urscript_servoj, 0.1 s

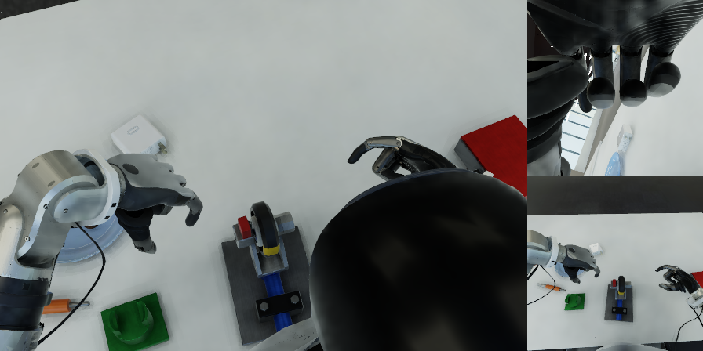R joints 11 -30 -5 -10 11 -6 37, 253 -117 135, -2 100 -9, -100 -2 0, 45, tips -8 -63 138, -9 -121 135, 5 -76 88, 19 -80 85, 30 -85 75. L joints -33 59 -17 -9 4 -31 -71, 237 131 158, -28 8 -96, 48 -85 -21, 46, tips -5 68 137, -6 128 135, 7 79 84, 22 81 85, 36 82 77. Camera -32 94 714, 48 -14 -86, -27 -96 0
servoj([0.1896, -0.5168, -0.0879, -0.1793, 0.1845, -0.1092, 0.6398]) # right
rq_move(119) # right
set_thumb([-0.008, -0.063, 0.138]) # right
set_index([-0.009, -0.121, 0.135]) # right
set_middle([0.005, -0.076, 0.088]) # right
set_ring([0.019, -0.080, 0.085]) # right
set_little([0.030, -0.085, 0.075]) # right
servoj([-0.5736, 1.0365, -0.3047, -0.1619, 0.0750, -0.5396, -1.2440]) # left
rq_move(118) # left
set_thumb([-0.005, 0.068, 0.137]) # left
set_index([-0.006, 0.128, 0.135]) # left
set_middle([0.007, 0.079, 0.084]) # left
set_ring([0.022, 0.081, 0.085]) # left
set_little([0.036, 0.082, 0.077]) # left

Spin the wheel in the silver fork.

halt
